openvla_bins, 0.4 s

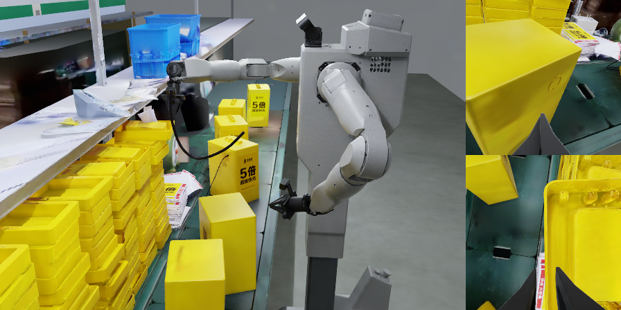R -269 -176 2114, -1 99 -17, -100 -1 0, 17. L 150 195 1809, -80 11 59, 49 -46 74, 0. Base. Camera 1153, 0 -94 -34

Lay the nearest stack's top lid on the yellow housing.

129 162 119 127 128 126 51 128 128 128 128 128 128 0 128 128 128
